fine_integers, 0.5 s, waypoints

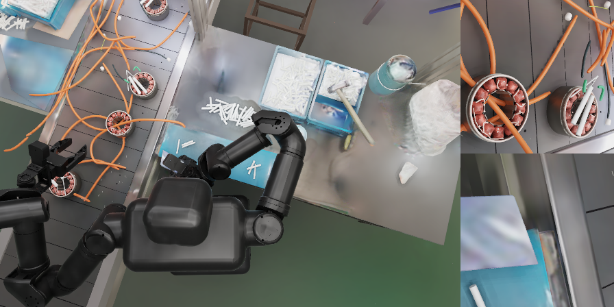R 219 95 29, 27 50 -82, 85 -52 -3, 54. L 286 433 196, 67 -27 -70, -39 -92 -2, 55. Camera 99 -124 1268, 14 0 -99, -1 -100 0
21918,9489,2920,-23834,-13226,-7208,5434,28569,43324,19614,27157,-5587,11579,5483

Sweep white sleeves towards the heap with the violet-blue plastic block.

24248,8079,2751,-23856,-13196,-7235,5050,28566,43317,19610,27164,-5581,11566,5550
